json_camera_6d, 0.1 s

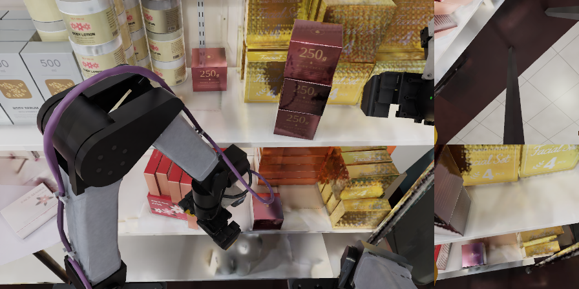R 301 -70 482, 10 -13 99, 99 11 -8, 92. L -19 194 716, 1 64 77, 71 54 -46, 93. Camera 498, 0 -67 -74
{"right": {"position": [0.301, -0.070, 0.482], "rotation": [0.094, -0.986, -0.138, 0.991, 0.106, -0.083], "gripper": 0.092}, "left": {"position": [-0.019, 0.194, 0.716], "rotation": [0.709, -0.546, 0.447, 0.706, 0.539, -0.460], "gripper": 0.093}}

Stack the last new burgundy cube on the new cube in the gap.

{"right": {"position": [0.315, -0.090, 0.468], "rotation": [0.090, -0.971, -0.223, 0.984, 0.122, -0.131], "gripper": 0.093}, "left": {"position": [0.039, 0.206, 0.785], "rotation": [0.549, -0.771, 0.323, 0.836, 0.506, -0.213], "gripper": 0.093}}
